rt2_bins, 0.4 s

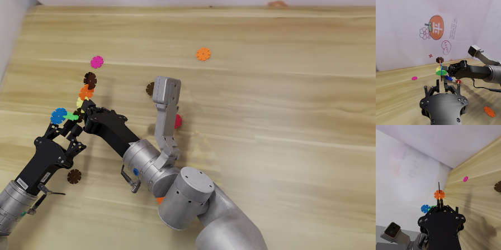R 376 126 138, 63 77 -3, 35 -32 -88, 1. L 339 164 118, 86 -52 -4, -51 -85 12, 14. Camera 142 -219 713, 32 25 -92, 8 -97 -23

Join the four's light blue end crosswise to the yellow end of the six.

0 128 128 128 128 128 128 255 137 122 128 128 128 128 200
